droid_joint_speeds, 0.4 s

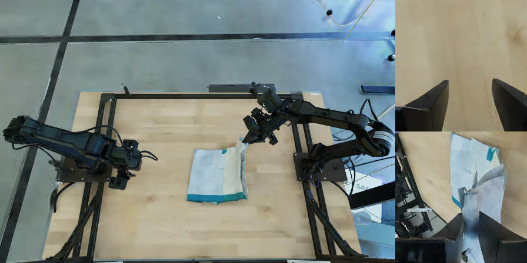R joints -34 73 43 -31 -43 61, 62 -167 153, -36 68 -63, -6 -70 -71, 12. L joints -11 52 38 -57 -1 -1, -38 279 113, -6 -31 -95, -98 18 0, 39. Camera -298 38 1049, 41 -1 -91, -1 -100 1

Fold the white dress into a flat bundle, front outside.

[-0.16, -0.20, -0.35, 0.22, -0.12, -0.12, 1.00, 0.00, 0.00, 0.00, 0.00, 0.00, 0.00, 0.52]
